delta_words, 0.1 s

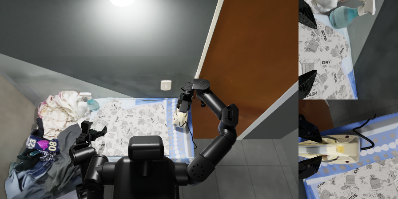R 224 1193 632, 1 100 0, -96 1 28, 36. L -369 1201 525, 22 56 80, 96 1 -27, 95. Camera 1332, -1 86 51, 100 2 0

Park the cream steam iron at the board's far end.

R right 1 down 2 near 1 close 36
